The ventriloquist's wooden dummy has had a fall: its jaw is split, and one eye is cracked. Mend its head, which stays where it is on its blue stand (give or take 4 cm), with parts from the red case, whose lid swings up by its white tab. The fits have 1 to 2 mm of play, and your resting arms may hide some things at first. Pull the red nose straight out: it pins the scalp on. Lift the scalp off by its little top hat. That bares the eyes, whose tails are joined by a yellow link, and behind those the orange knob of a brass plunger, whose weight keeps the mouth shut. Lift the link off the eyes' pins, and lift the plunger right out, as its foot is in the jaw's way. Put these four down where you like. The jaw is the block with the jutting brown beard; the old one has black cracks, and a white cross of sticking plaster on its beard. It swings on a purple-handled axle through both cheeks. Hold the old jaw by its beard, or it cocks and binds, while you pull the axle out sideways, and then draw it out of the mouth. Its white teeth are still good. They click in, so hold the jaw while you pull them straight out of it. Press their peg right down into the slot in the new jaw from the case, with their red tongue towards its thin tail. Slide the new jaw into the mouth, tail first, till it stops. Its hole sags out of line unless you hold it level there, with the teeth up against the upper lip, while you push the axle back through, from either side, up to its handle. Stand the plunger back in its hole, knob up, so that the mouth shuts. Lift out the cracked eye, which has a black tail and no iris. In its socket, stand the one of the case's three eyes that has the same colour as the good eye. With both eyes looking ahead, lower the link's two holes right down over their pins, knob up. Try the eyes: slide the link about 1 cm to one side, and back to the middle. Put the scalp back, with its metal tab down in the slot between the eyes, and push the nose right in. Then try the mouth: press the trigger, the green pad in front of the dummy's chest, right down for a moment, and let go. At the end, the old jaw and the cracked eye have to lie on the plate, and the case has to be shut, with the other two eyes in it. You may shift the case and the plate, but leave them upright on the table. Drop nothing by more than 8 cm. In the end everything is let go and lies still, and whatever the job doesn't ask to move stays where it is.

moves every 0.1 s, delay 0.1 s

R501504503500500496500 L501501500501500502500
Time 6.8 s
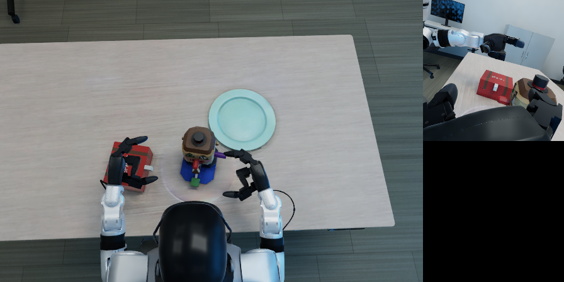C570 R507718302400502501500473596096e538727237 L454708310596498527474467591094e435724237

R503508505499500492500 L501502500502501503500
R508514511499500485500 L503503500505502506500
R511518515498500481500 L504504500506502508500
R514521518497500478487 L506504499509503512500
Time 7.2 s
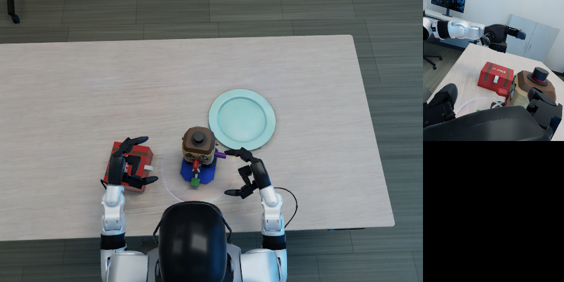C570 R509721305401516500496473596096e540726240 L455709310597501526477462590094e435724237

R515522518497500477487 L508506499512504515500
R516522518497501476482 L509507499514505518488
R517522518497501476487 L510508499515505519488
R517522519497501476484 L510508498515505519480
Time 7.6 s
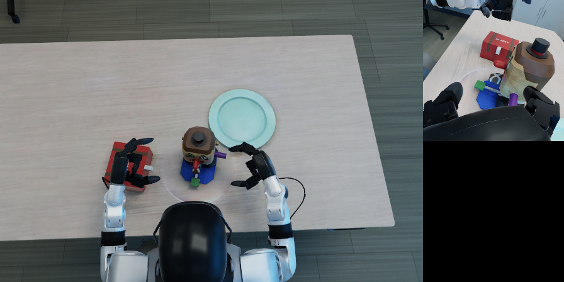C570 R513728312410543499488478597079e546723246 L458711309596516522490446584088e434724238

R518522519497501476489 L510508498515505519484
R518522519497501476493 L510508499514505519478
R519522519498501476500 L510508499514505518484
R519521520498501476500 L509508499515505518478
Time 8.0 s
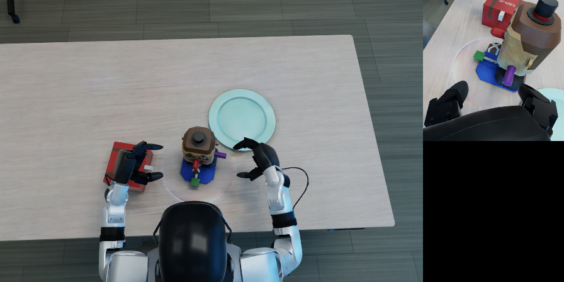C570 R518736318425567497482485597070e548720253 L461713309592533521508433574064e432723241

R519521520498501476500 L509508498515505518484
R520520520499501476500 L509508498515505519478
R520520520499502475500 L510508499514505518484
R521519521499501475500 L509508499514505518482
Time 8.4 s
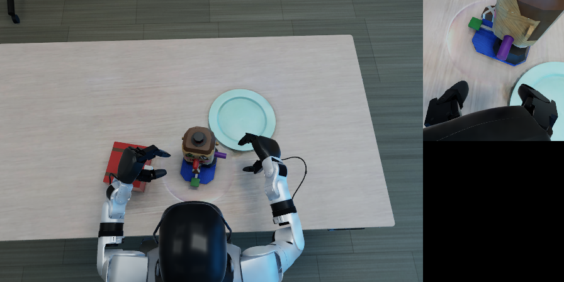C570 R523744324447584495478492597070e549717260 L464716308584549522528425560041e431722243

R521519521498502475500 L509508499514505518488
R522520520498502475500 L509508499515505518493
R521520520499501475500 L509507499515505518500
R520520520499501476500 L509508499515505518500
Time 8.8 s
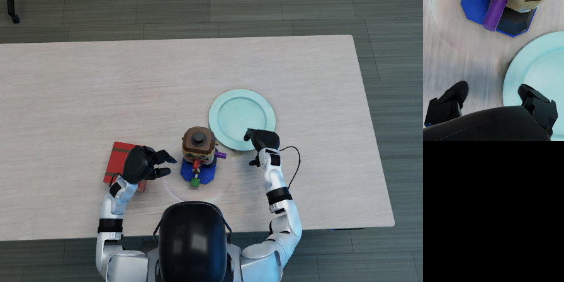C570 R528751331473596493477501597070e546714268 L468719308573562527548424545031e431722246

R520520520499501475500 L509507499515505518500
R516515514499501481500 L509506499515505518500
R512509509499501487500 L509506499515505518500
R508503507500501492500 L509506499515505518500
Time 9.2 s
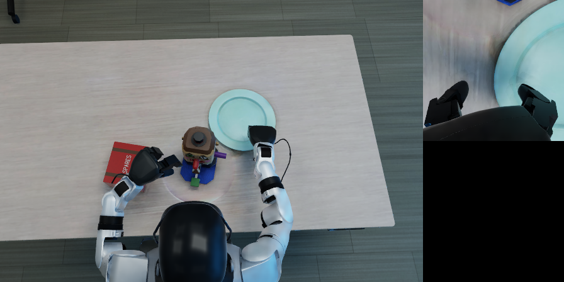C570 R533758336495599491478508597070e541712274 L471722307560572534566431530031e430721247

R505500507501501494500 L509506499515505518500
R505498507502500495500 L509506499515505518500
R504497507502500497500 L509506499515505518500
R503496507502500498500 L509506500516505518500
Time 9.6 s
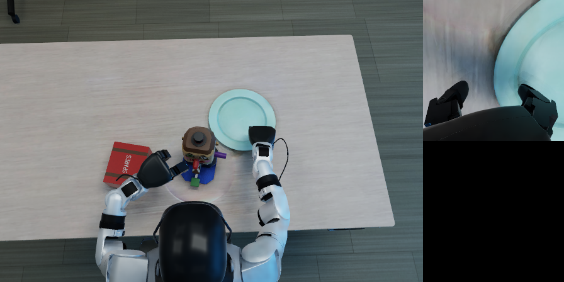C570 R534759336501600490478510597070e539712275 L474725306546578543581444514031e430721248

R502495506 L509506500516505518500
R501495505 L509505500515505518500
R501494505 L509505500515505517500
R501494506 L510505500516505517500
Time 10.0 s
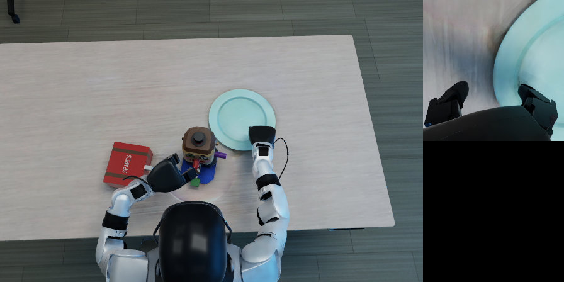C570 R534759337501600490478510597070e538711276 L477728306532578553593462500031e430721249

R501495505 L509505501516505517500
R502497503 L506502501511503511500
L505502501509502510500
L506502501509502510500
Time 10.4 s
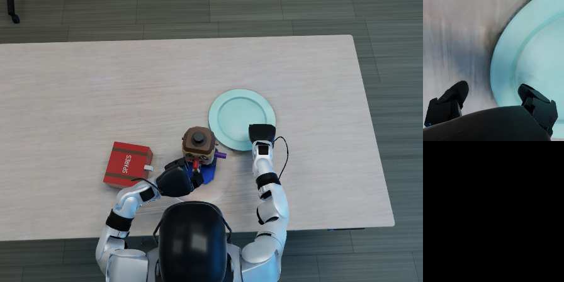C570 R534758338502600492477508597069e538711276 L480730305522575562597479491031e430720251

L506502501510503510500e492493506
L506502501510503510500e490491507
L507503501510503510500
L507501501509502508500
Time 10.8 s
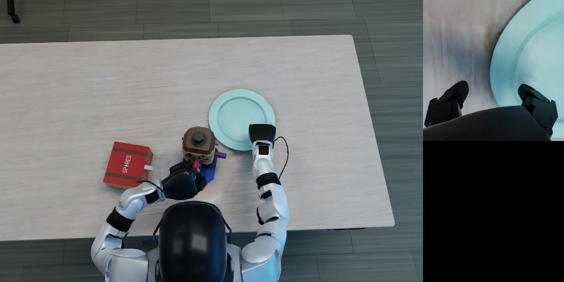C570 R534758338502600492478508597069e538711276 L482732305514570570599495485031e428718252

L504500501507501506500
L502499502505500503500e494494505
L501497503503500501500e494494505
L501497502
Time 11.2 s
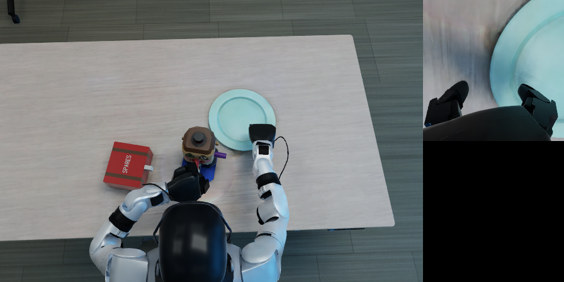C570 R534758338502600492478508597069e538711276 L482733305511567573599502483031e428718253

L502497501
L500497502
L499498502
L499498502
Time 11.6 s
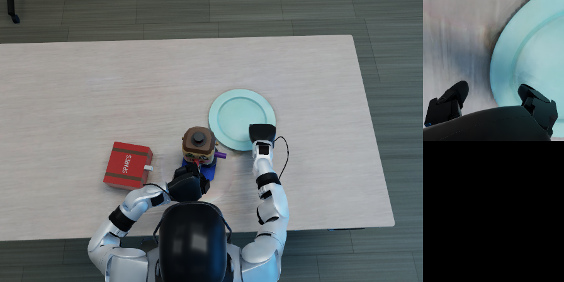C570 R534758338502600492478508597069e538711276 L483733305512567573599500483031e427717254

hold
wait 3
R499503500
R499506500
R498507499
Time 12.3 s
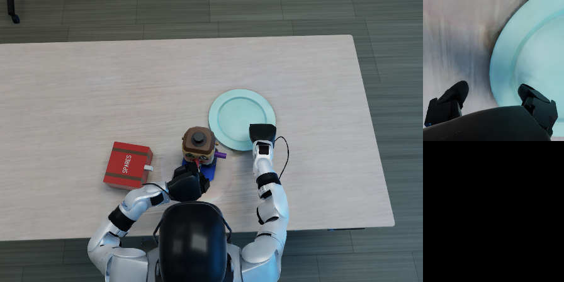C570 R535759338502600492479508597069e538711277 L483732305512567573599500484031e427717254

R497508499
R497508499
R498509499
R497508499
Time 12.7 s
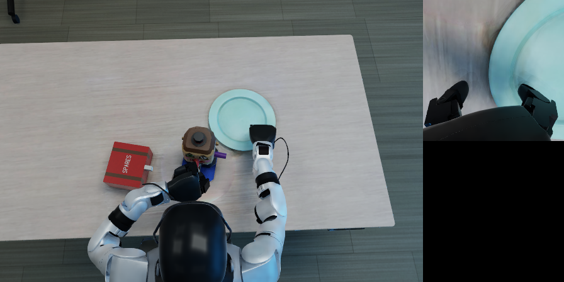C570 R535761338502600493479508597069e536711278 L483732305512567573599500484031e427717254

R497508499
R497508498
R497509497
R500500500500500500500
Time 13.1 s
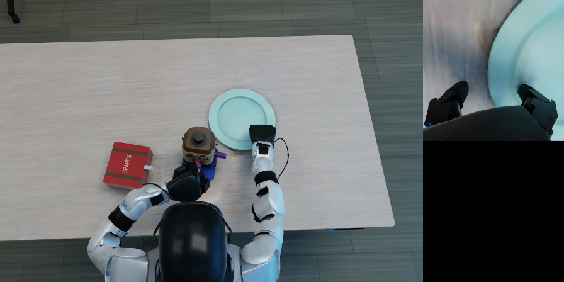C570 R535762339502600495479506598069e535710279 L483732305512567573599500484031e427717254

R500500500
R498501499
R499502499
R499501495
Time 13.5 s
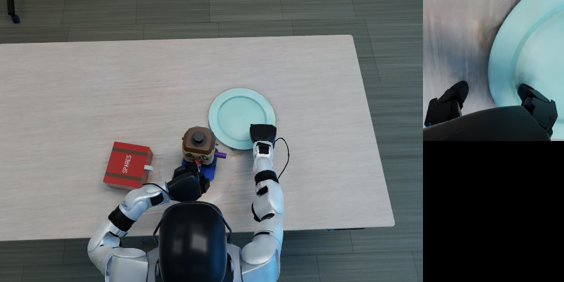C570 R535761339502600494479506598069e536710278 L483732305512567573599500484031e427717254

R501501491
R503501484
R505501479
R508501473
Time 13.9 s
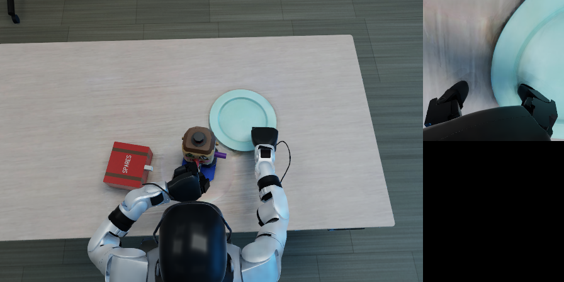C570 R537761335503600495478505597069e540713273 L483732305512567573599500484031e427717254

R508501470
R504501478
R504501480
R505502480
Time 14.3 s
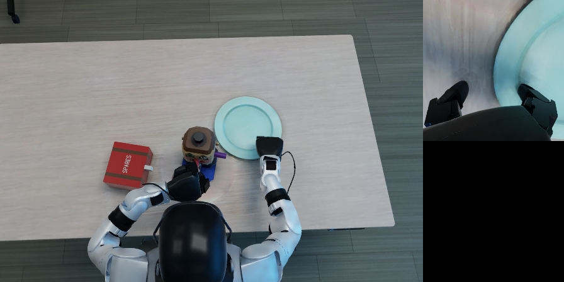C570 R540761327503600495477505597069e547715265 L483732305512567573599500484031e427717254

R507502480
R505503482
R505503484
R505503486
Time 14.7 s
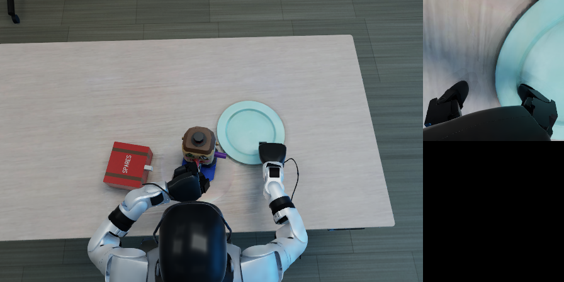C570 R542761322503600496477505597069e551715260 L483732305512567573599500484031e427717254

R505503487
R504504490
R504504490
R505504488
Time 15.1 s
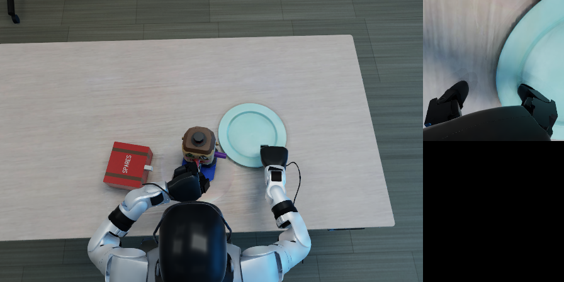C570 R543761320503600496477504597069e552715258 L483732305512567573599500484031e427717254

R505504486
R504504489
R503504492
R502504494
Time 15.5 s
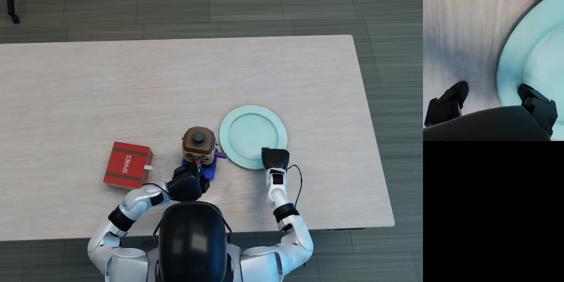C570 R544761318502600496477504597069e553715256 L483732305512567573599500484031e427717254

R502504494
R502505494
R503505494
R502504495
R502504496
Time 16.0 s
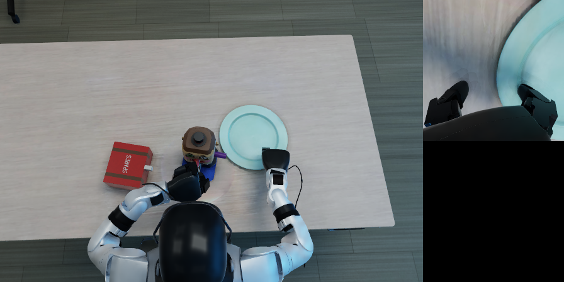C570 R544761318502600496478504597069e553715256 L483732305512567573599500484031e427717254

R501503497
R501503497
R501503497
R500502498
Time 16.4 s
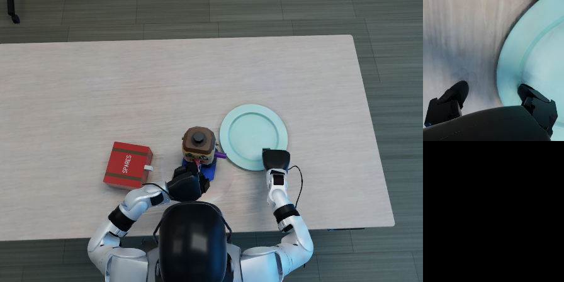C570 R544761318502600496478505597069e553715256 L483732305512567573599500484031e427717254

R500502498
R500502498
R500502498
R500491498 L501502504
R500481498 L502503508
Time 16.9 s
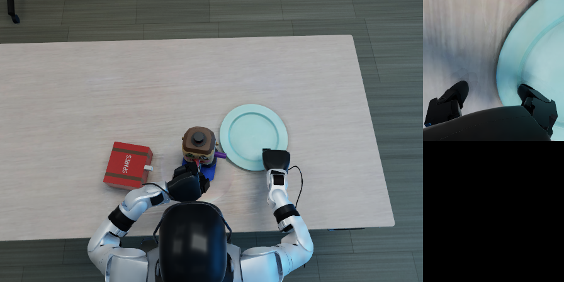C570 R545760316502600493479508597069e555714255 L483732306512567573599500484031e427717255

R495468501501493501500 L503506512
R489458507503487501500 L503508514e499492514
R488461510505486502500 L502508512e496490514
R480464511504485502493 L502507508
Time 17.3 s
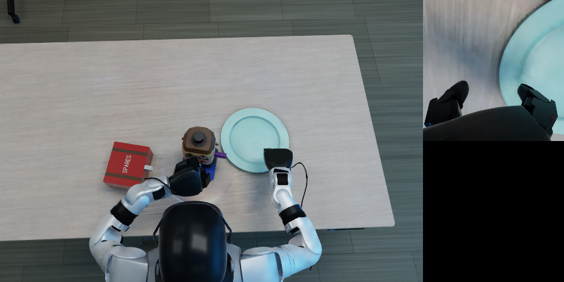C570 R544752315503599490469510595069e558711255 L483734311511566574599502484031e428716258

R475463513504484503493 L504506506
R475463513504484502495 L502505507
R473464511504483502489 L502503506e498492509
R472463511504482502490 L501502505e496490509
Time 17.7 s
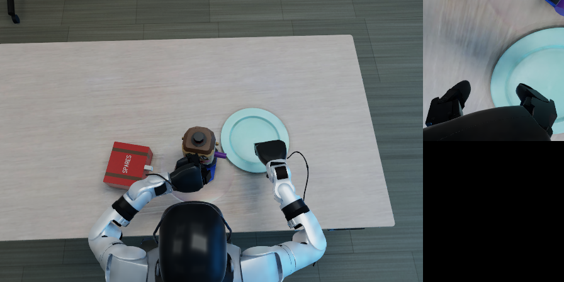C570 R536742318502599490454510588062e559707259 L484736313511567573599501484031e427714261

R473465511504483502492 L502502503
R473466510503483502487 L502502500499500499471
R472465509502483502489 L501500500500500499471
R474466509503484502492 L501499500500500499482
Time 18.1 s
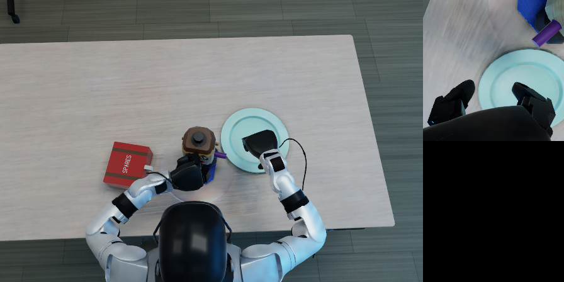C570 R527731320502600491437508577048e558704265 L484736314512567573599500484016e426712263

R475467508502484502493 L501499500500500500487e495491506
R473466508502483503495 L501499500500500500487e494490507
R474466507502483503500 L500499499500500499487
R473467507502483503500
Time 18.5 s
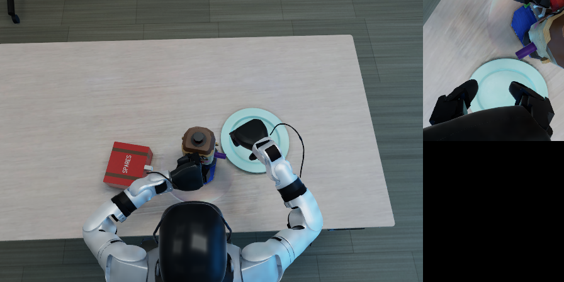C570 R519721322502599490424508564043e555700272 L484736314511567573599501484016e425710264

R471467508502483503500
R472469507502484503500
R470473508502483502500
R465474509502482503500 Le497492506
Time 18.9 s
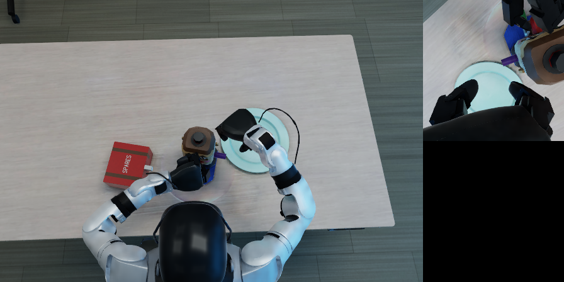C570 R510712324502599489413507549043e549696279 L484736314512567573599500484016e425709264

R466477509502484503500 Le497491506
R468487508502485503500
R470494507502486502500
R471495507502487503500
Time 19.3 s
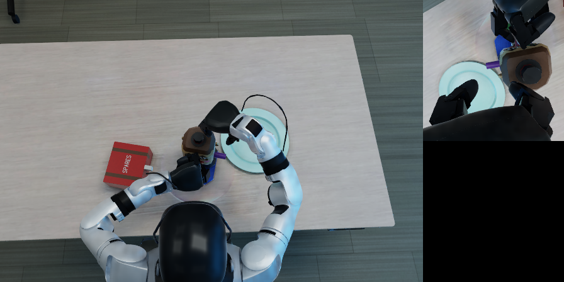C570 R499709326502599488406506532043e541693285 L484736314512567573599500484016e424708265

R476494507503490503500
R481493506504492503500
R484494506504493502500
R485493505504494502500
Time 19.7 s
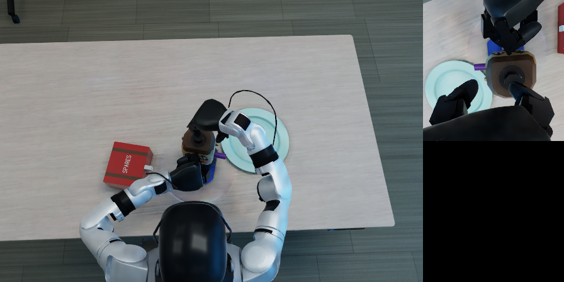C570 R493710328503599487403506524043e535691288 L484736314512567573599500484016e424707265

R486494504504494503500 Le499494505
R486493504504494503500 Le499493505
R486492504504494503500
R486492504504494503500
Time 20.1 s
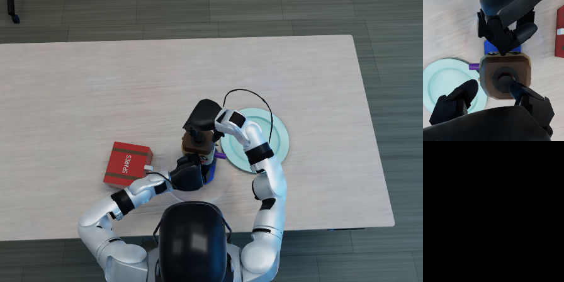C570 R490712328503599486402506519043e532690289 L484736314512567573599500484016e424706266

R487492504504495503500
R489491503504496502500
R491491502504497502500
R493490501504497502500
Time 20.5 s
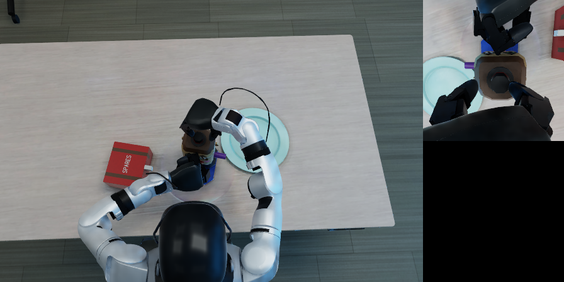C570 R489712329503599487402505517042e530689289 L484736314512567573599500484016e424706266

R493490501504497502500
R493490501504497502500
R493490501504498502500
R494491501503499502500
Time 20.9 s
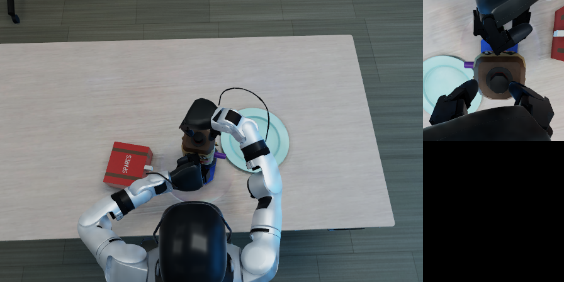C570 R488711329502599489401504515042e530689290 L484736314512567573599500484016e424706266

R496493501503499502500
R498496501
R499498500
hold
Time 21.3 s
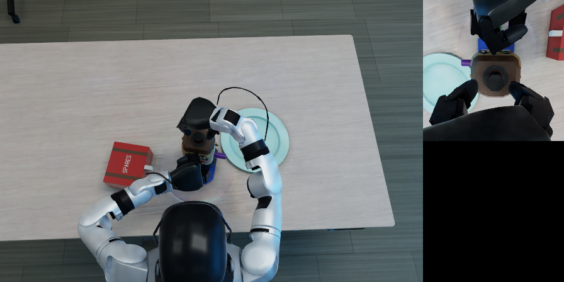C570 R487710329501600491401503514042e530689290 L484736314512567573599500484016e424706266

hold
hold
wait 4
R499504502499500499500
R498506503
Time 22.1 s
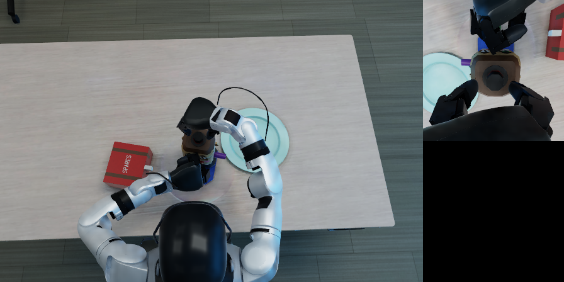C570 R487710329501600491401502515042e529689290 L484736314512567573599500484016e424706266

R499511502 L499500495
R498515500 L497500489
R498515499 L497500482
R499514499 L497500479
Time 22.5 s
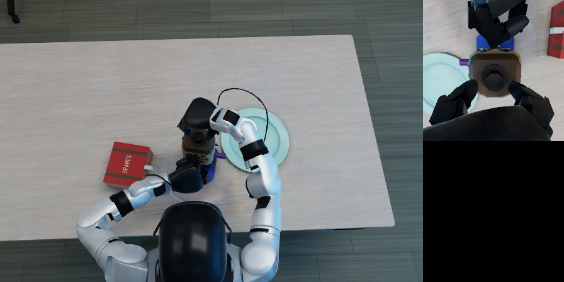C570 R487714330501600490401502516042e529689290 L483736310512568572599499484016e422706264

R499510499 L496500476
R498507499 L496500474
R498505499499499499460 L491500470502502501490
R498504498499499499460 L487500468502504500490e482486482
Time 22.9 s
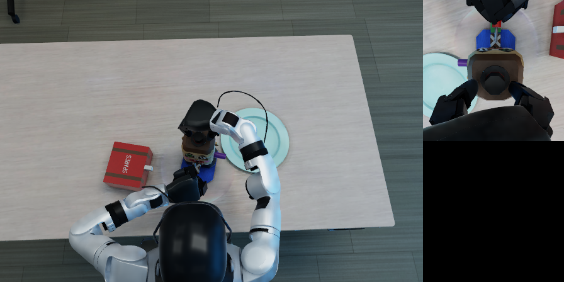C570 R487716330501600490401503516028e529690289 L480737300512568572599500483016e417704258

R498502498500499499473 L477505473502506500490e481481482
R498502498500499499477 L472509478501507499490
R499502498500499499477 L472512483500506499490
R499502499499500499477 L474519488500505500490
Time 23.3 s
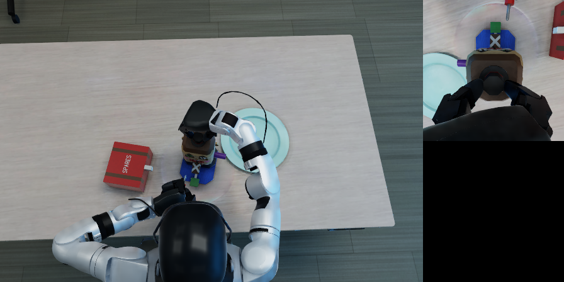C570 R487716330501600491401503515027e528690289 L472739294517567572597500477016e413700253

R499502499 L476527490500506500490
R500502499 L475533490500506501490
R499502499 L478534491500505501490
R500502499 L482531492500504502490
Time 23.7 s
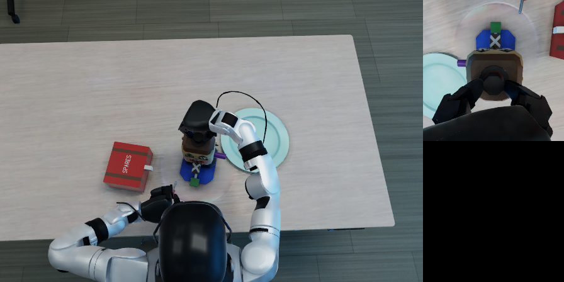C570 R487716330502600490401503516027e528690289 L464748291523567571596498471016e412700250

R500501499 L486527493500504502490
L488524493499503502490e504505505
L490520493499502502490e504503507
L492517492
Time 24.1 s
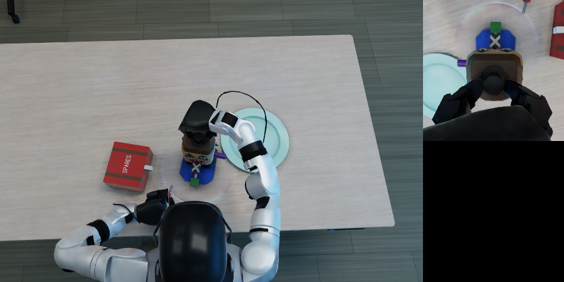C570 R487716330502599490401503516027e528690289 L461755291525565571594500467016e414703250

L494516492
L496514494498500501490
L496514494
L496514494
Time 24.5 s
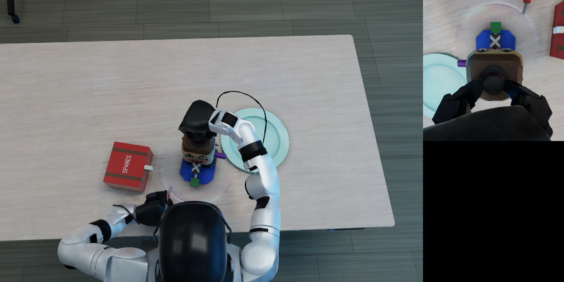C570 R487716330502599490401503516027e528690289 L460759290526566571594500466016e415705252

L496513494498501501490e504503506
L496511494e503501507
L496509494
L496507492
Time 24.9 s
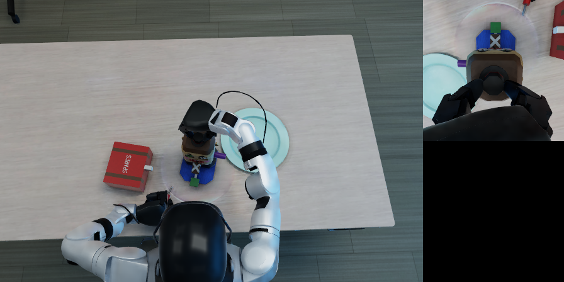C570 R487716330502599490401503516027e528690289 L460761290526566570594500465016e416706254

L497505494
L497504495
L497504495
L498504495
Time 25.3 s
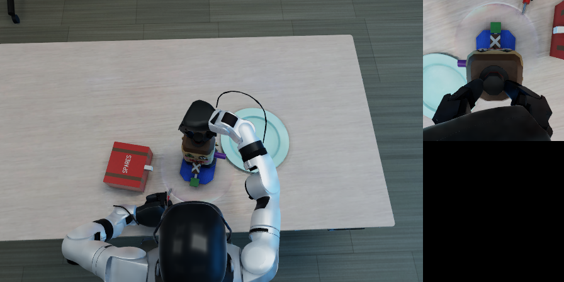C570 R487716330502599490401503516027e528690289 L460761290526566570594500465016e416706254

L498502497
L499501499
hold
hold
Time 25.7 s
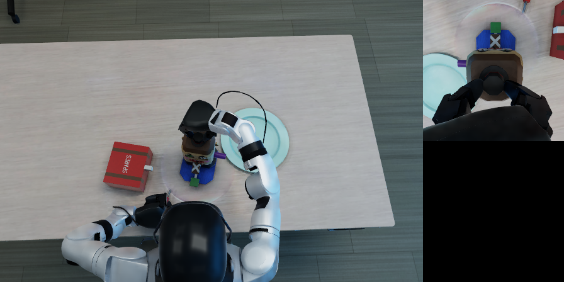C570 R487716330502599490401503516027e528690289 L459762289526567570594500465016e417706253

hold
L500503499
L501506499
L501505500
L501504500
L500504500
